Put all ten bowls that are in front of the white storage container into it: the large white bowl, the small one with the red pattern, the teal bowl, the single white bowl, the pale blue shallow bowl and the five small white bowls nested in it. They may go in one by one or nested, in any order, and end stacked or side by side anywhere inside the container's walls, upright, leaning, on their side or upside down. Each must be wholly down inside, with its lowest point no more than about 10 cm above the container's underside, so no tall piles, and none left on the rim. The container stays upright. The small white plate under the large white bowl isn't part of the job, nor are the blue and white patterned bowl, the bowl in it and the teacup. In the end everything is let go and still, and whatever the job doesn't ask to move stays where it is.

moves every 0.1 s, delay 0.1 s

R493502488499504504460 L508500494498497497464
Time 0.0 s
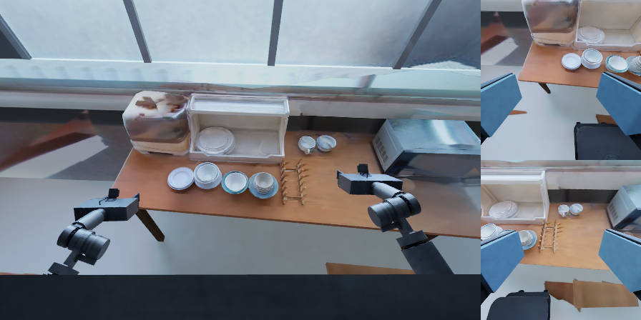C552 R603668369500567574600500500082e608631251 L400683352497568573600501503082e399633235 E500552

R486501477500508508460 L518498487497493493464
R481503469499510511460e489505471 L524497483496491490479
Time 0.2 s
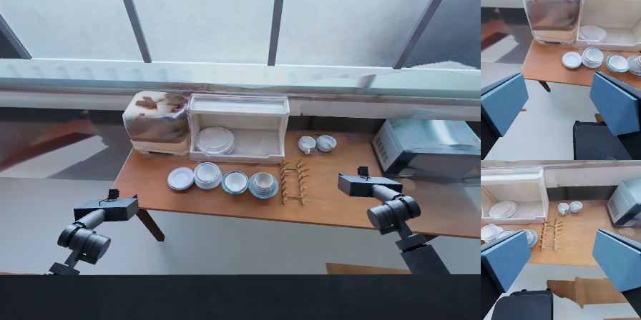C552 R600669363500567574600506494050e605632247 L402683350496570571600497508052e403634234 E500552

R478504463498512514470e488503468 L527498479495490489494
R478504460499512514482 L529497478495489489500
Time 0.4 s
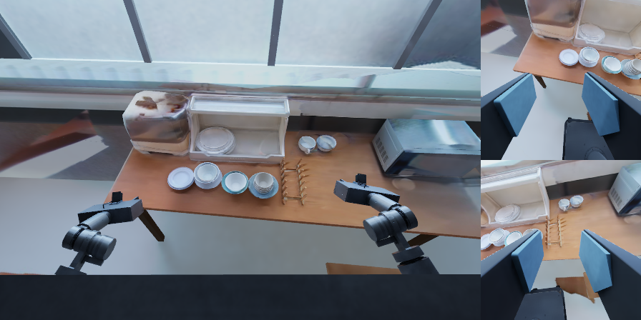C552 R596670355501569572598516484028e602633240 L408682345497573568598490515048e410634232 E500552

R476506459499513514492 L531497477495489488500e523499489
R475505459498514515495 L532497477495489487500e516498489
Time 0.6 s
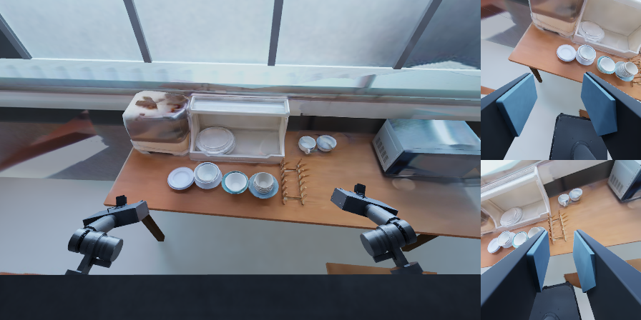C552 R591672346500570572593525475023e595632232 L415682340498576565595482524047e415633230 E500552

R475505457498514515500e477493460 L531497476494489488500
R476506457498513515500e484490459 L531497476494488488500
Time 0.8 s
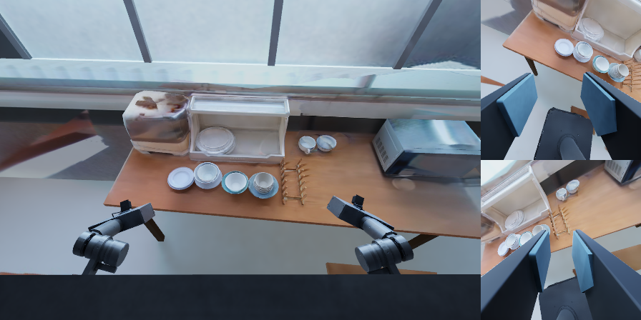C552 R586673337500571570586536464022e590631223 L421681335499579561591476533047e421633228 E500552

R476506458498512515500 L531497476494488488500e518496489
R476507457498513514500 L531497476495489488500e510497489
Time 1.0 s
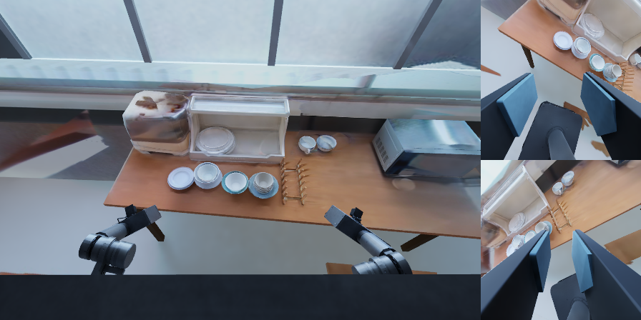C552 R581674327498572569578544456022e584628214 L428681330501582557585469543047e426632226 E500552

R475505457498514515500 L530497476495489488500
R476506457498514515500e485477461 L530498476494488488500
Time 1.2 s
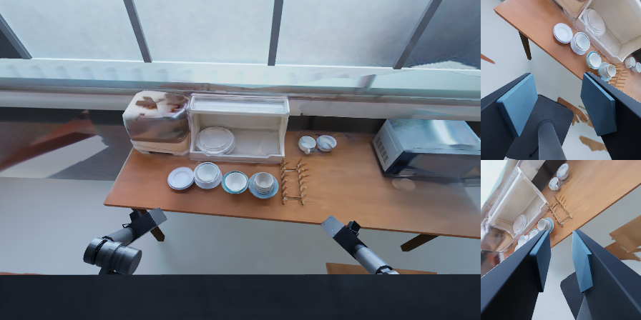C552 R576676318497573568568551448022e578623205 L434681325504584554579464550047e430630223 E500552

R477506457498514515500e491475461 L531497476494488488500e514494489
R476506458498513514500 L531497476494488487500e501499490
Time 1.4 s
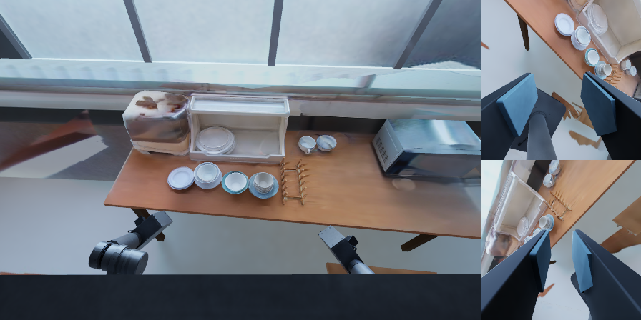C552 R571677308497573568556558440022e575617196 L442680320507586551570459559047e433629221 E500552

R478506457498514514500 L530497476494489488500
R478506457498513514500e502474468 L530497477494489489500
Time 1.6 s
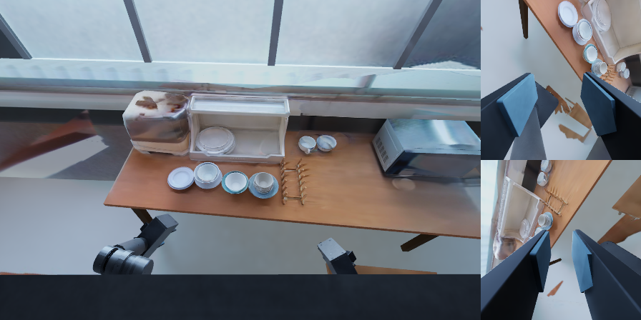C552 R566678299496574567542562434022e574612189 L448680314510587547562457566047e434628218 E500552

R478506458497513514500e504475472 L529496478495489489500e499499490
R480505462498511512500 L525497480495490490500e497499491
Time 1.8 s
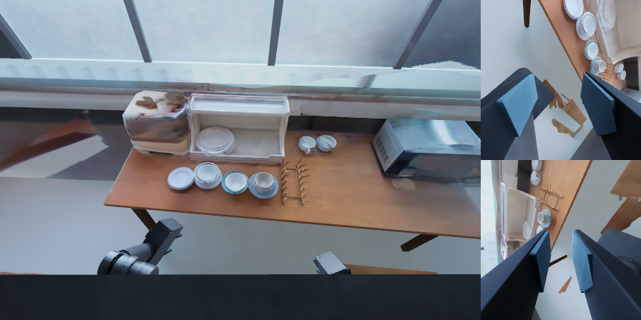C552 R561679290495575566527565429022e574606182 L455679310514588545552454572047e435628216 E500552

R483504468499510511500 L522497483496492491500
R487504472498508509500e503484486 L518497487497493493500
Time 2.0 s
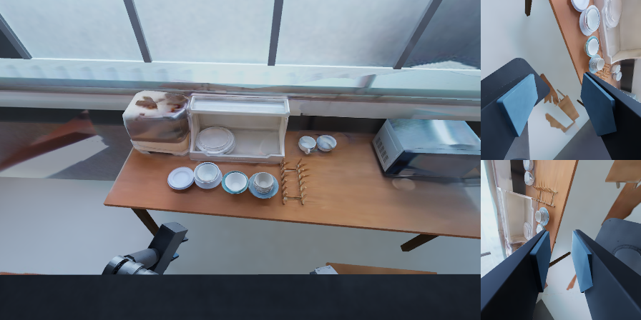C552 R557680283493575566517566427022e574601178 L459679306517589543545454577047e435627214 E500552

R489503479498507507500e505490490 L515498489497494494500e495501496
R495501490500504503500 L508498494498496496500e493503499
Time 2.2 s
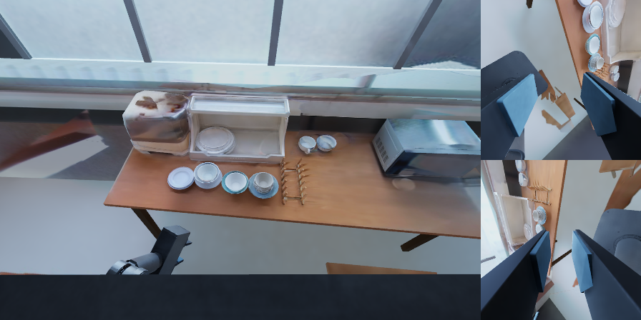C552 R555681277492576565508566425022e574598176 L463678304519589542539454580047e435627213 E500552

L501499499
R501499502
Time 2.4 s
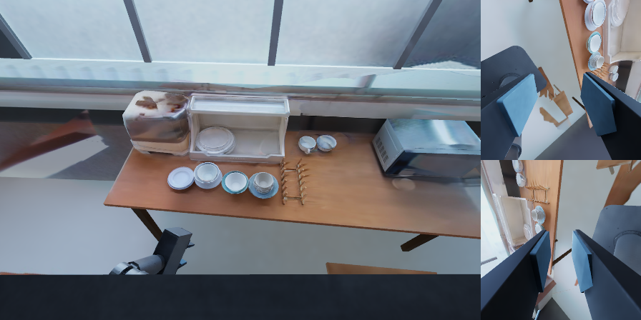C552 R554682276492576565509566425022e574597175 L463678303519589541538454580047e434627213 E500552

R501499503
R501498503
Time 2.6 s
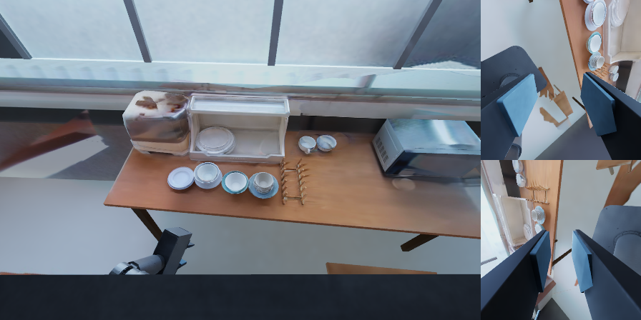C552 R554682276492575565509566425022e574597175 L463678303519589541538454580047e434627213 E500552

R500499502
hold
hold
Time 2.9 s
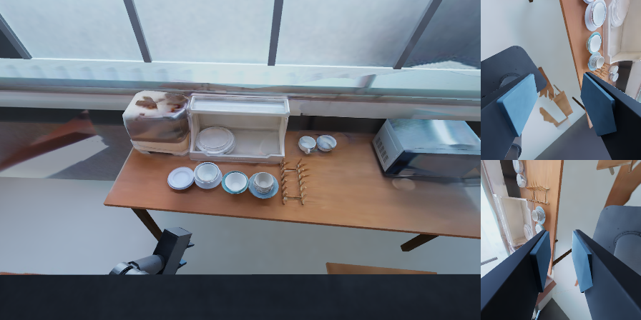C552 R554681276492575565509566425022e574597175 L463678303519589541538454580047e434627213 E500552

B505501499
B510502499
B515502499
B518503499
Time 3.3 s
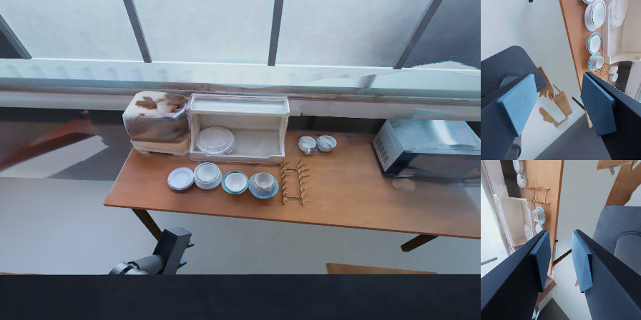C552 R554681277492575565508566425022e574597175 L463678303519589541538454580047e434627213 E500552

B519504499
B519504499
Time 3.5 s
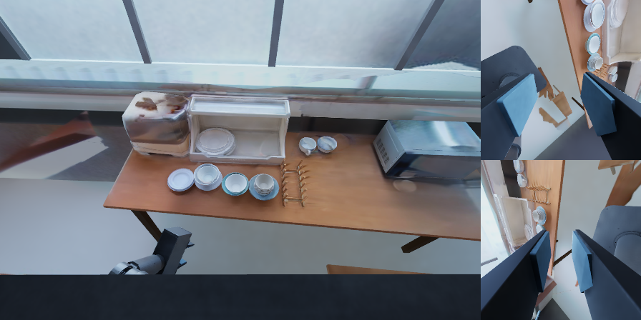C552 R554681277492575565508566425022e574597175 L463678303519589541538454580047e434627213 E500552

B519504499
B519504499
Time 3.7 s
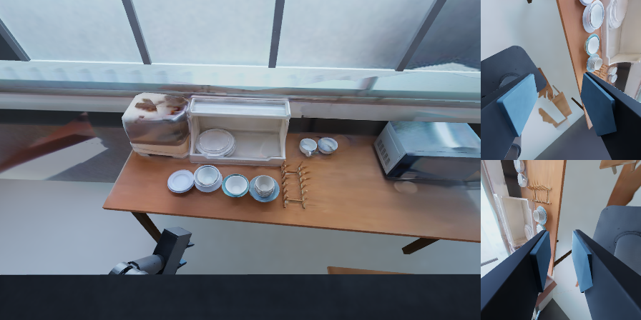C552 R554681277492575565508566425022e574597175 L463678303519589541538454580047e434627213 E500552

B519504499
B519504499
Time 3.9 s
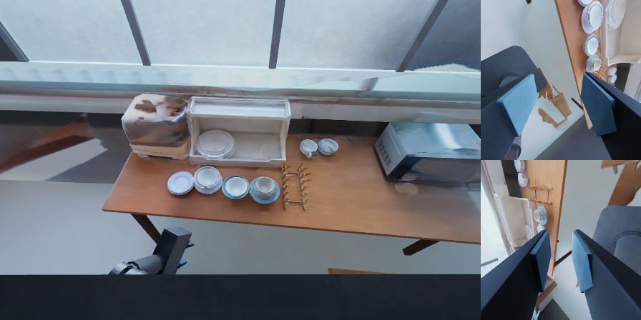C552 R554681277492575565508566425022e574597175 L463678303519589541538454580047e434627213 E500552

B519504499
B519504499
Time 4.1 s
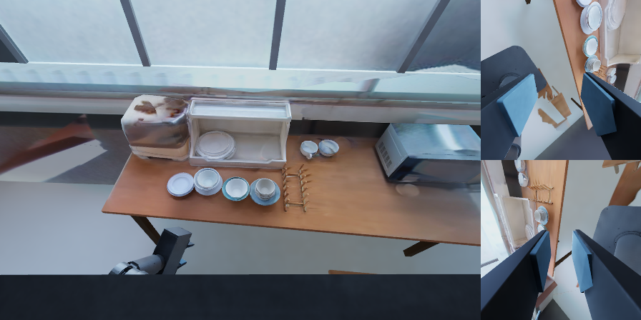C552 R554681277492575565508566425022e574597175 L463678303519589541538454580047e434627213 E500552

B519504499
B519504498
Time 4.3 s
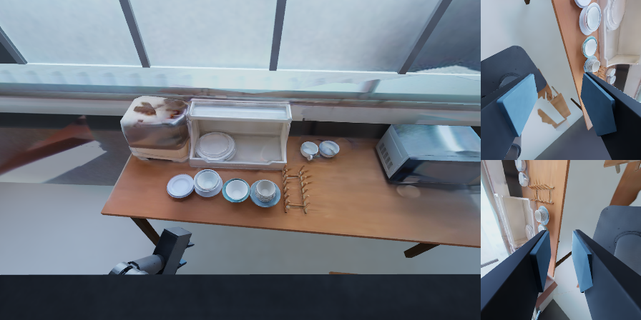C552 R554681277492575565508566425022e574597175 L463678303519589541538454580047e434627213 E500552

B519504498
B519504498
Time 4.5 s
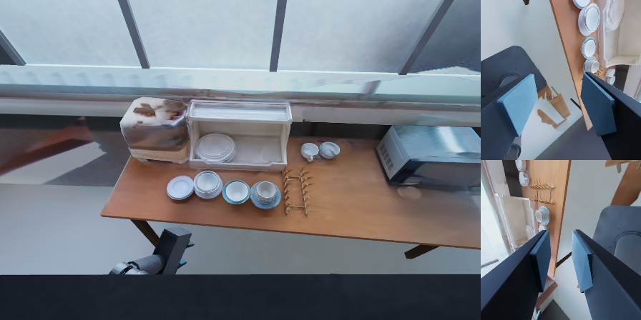C552 R554681277492575565508566425022e574597175 L463678303519589541538454580047e434627213 E500552

B519504499
B519504499
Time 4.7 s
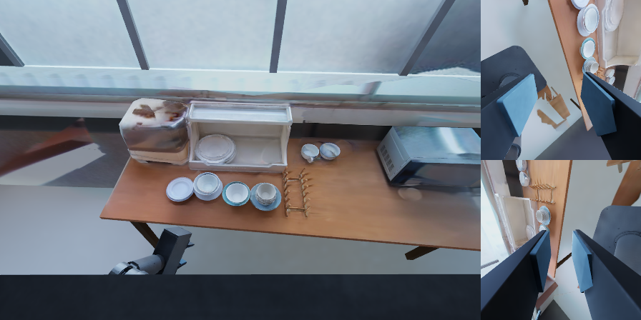C552 R554681277492575565508566425022e574597175 L463678303519589541538454580047e434627213 E500552

B519503499
B519503499
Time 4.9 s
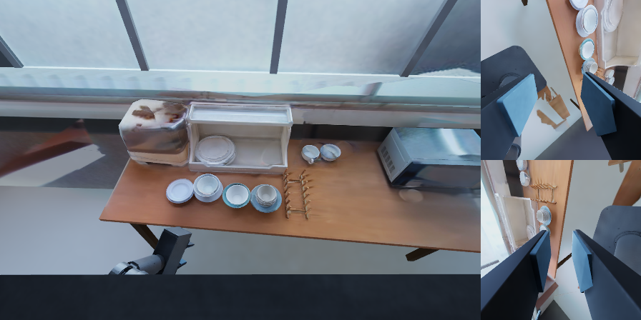C552 R554681277492575565508566425022e574597175 L463678303519589541538454580047e434627213 E500552

B519503499
B519504499
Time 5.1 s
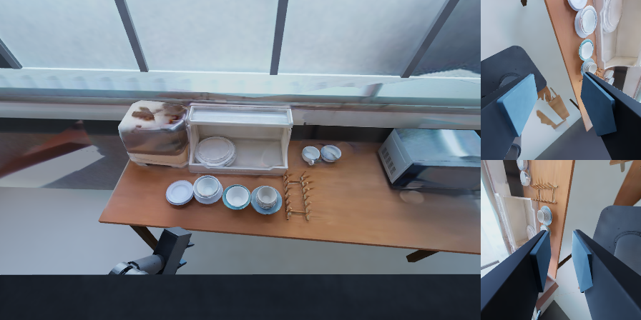C552 R554681277492575565508566425022e574597175 L463678303519589541538454580047e434627213 E500552

B519504499
B519504498
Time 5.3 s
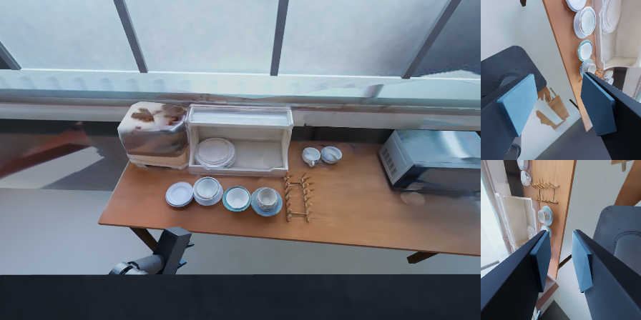C552 R554681277492575565508566425022e574597175 L463678303519589541538454580047e434627213 E500552

B519504498
B519504499
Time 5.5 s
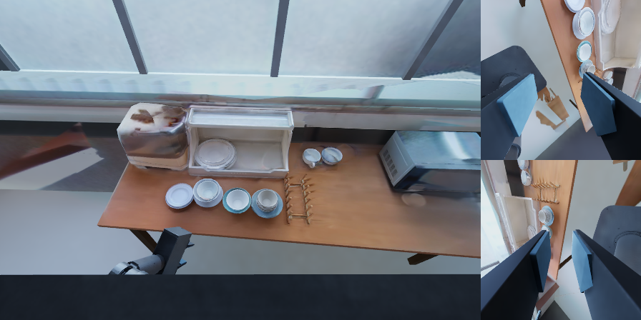C552 R554681277492575565508566425022e574597175 L463678303519589541538454580047e434627213 E500552

B519504499
B519504499
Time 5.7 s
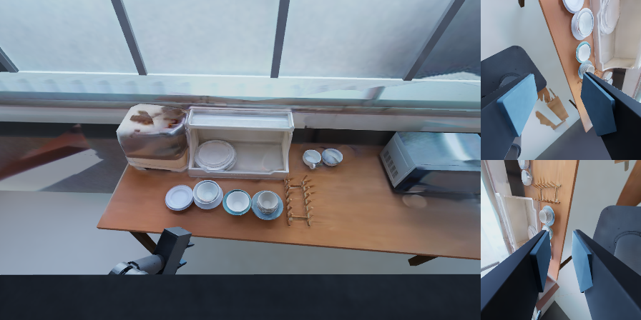C552 R554681277492575565508566425022e574597175 L463678303519589541538454580047e434627213 E500552

B519504498
B519504499
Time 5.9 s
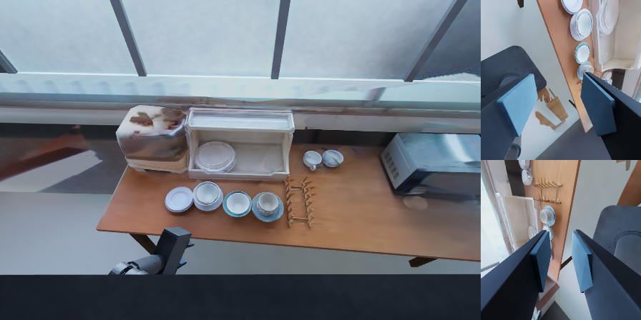C552 R554681277492575565508566425022e574597175 L463678303519589541538454580047e434627213 E500552

B519504499
B519504499
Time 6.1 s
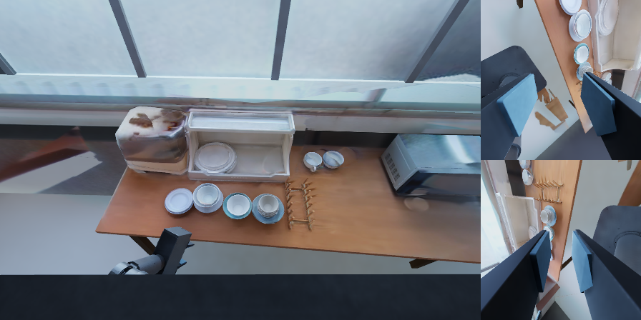C552 R554681277492575565508566425022e574597175 L463678303519589541538454580047e434627213 E500552

B519504498
B519504498
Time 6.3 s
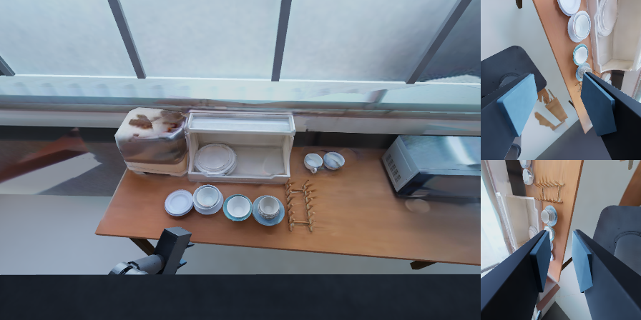C552 R554681277492575565508566425022e574597175 L463678303519589541538454580047e434627213 E500552

B519504499
B519504499
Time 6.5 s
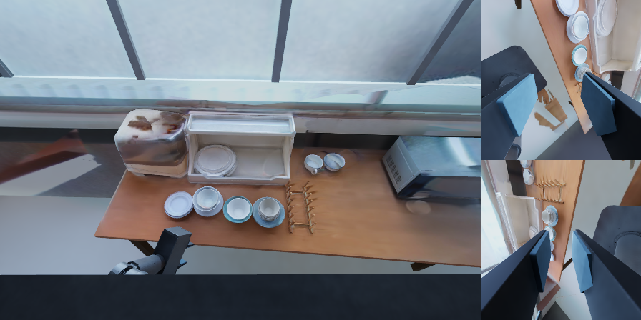C552 R554681277492575565508566425022e574597175 L463678303519589541538454580047e434627213 E500552

B519504499
B519504499
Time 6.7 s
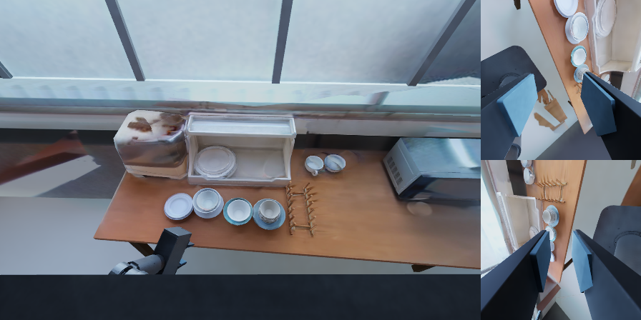C552 R554681277492575565508566425022e574597175 L463678303519589541538454580047e434627213 E500552

B519504499
B519504498
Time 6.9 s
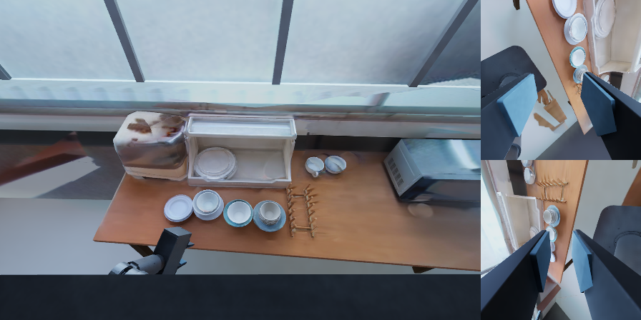C552 R554681277492575565508566425022e574597175 L463678303519589541538454580047e434627213 E500552

B519504498
B519504499
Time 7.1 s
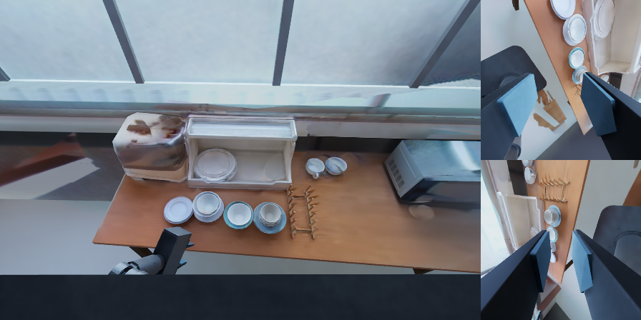C552 R554681277492575565508566425022e574597175 L463678303519589541538454580047e434627213 E500552

B519504499
B519504499
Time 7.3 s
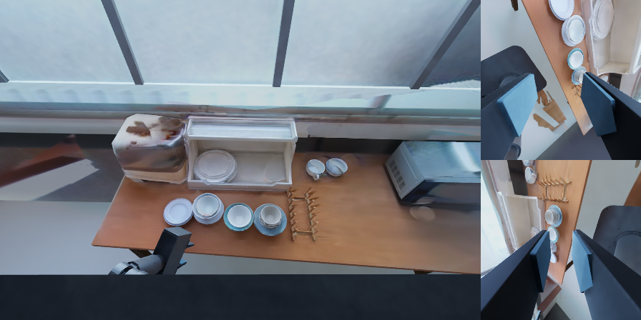C552 R554681277492575565508566425022e574597175 L463678303519589541538454580047e434627213 E500552

B518504498
B518504498
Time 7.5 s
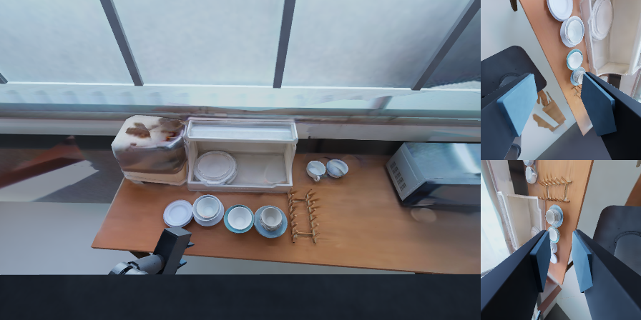C552 R554681277492575565508566425022e574597175 L463678303519589541538454580047e434627213 E500552

B518503499
B519503499
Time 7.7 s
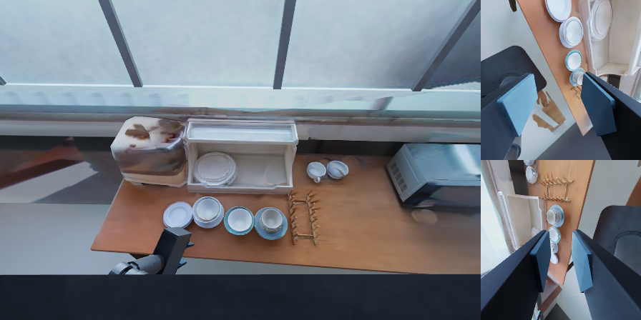C552 R554681277492575565508566425022e574597175 L463678303519589541538454580047e434627213 E500552

B519504499
B519504499
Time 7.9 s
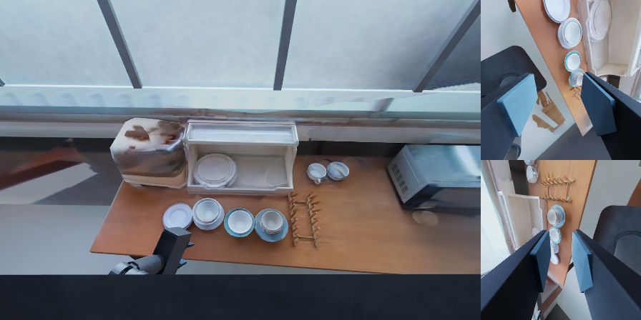C552 R554681277492575565508566425022e574597175 L463678303519589541538454580047e434627213 E500552

B519504499
B519504499
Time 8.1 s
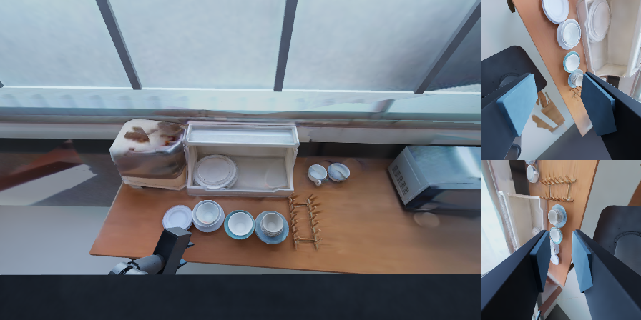C552 R554681277492575565508566425022e574597175 L463678303519589541538454580047e434627213 E500552

B519504498
B519504498
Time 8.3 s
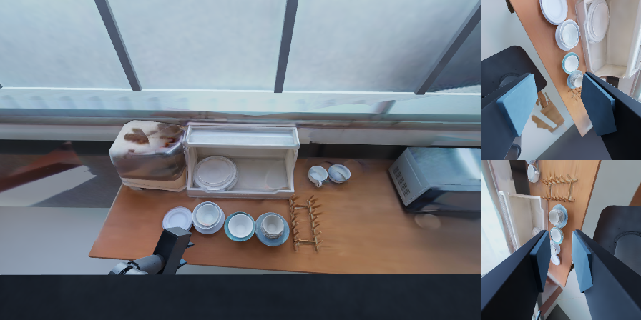C552 R554681277492575565508566425022e574597175 L463678303519589541538454580047e434627213 E500552

B519504499
B519504499
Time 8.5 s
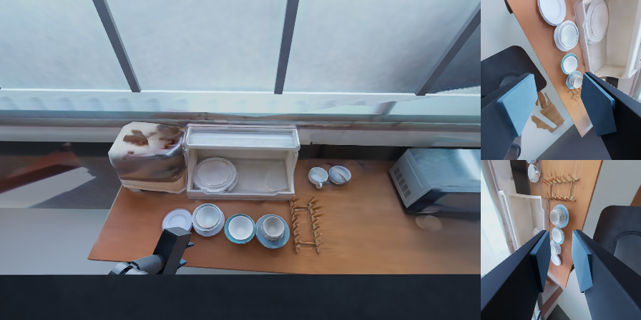C552 R554681277492575565508566425022e574597175 L463678303519589541538454580047e434627213 E500552

B519504499
B519504499
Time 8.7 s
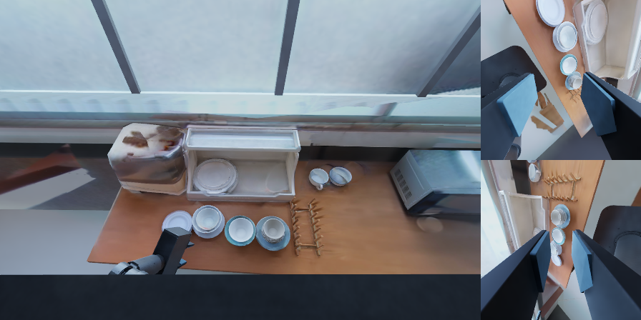C552 R554681277492575565508566425022e574597175 L463678303519589541538454580047e434627213 E500552

B519504499
B519504499
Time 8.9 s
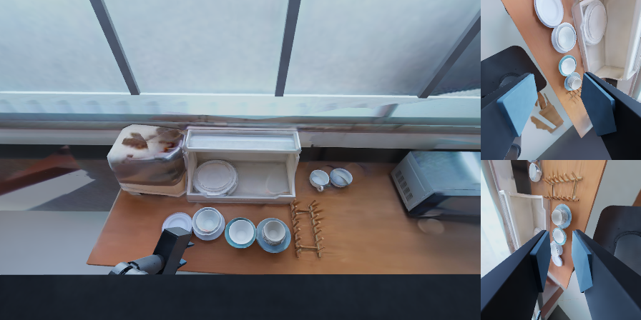C552 R554681277492575565508566425022e574597175 L463678303519589541538454580047e434627213 E500552

B519504498
B519504498
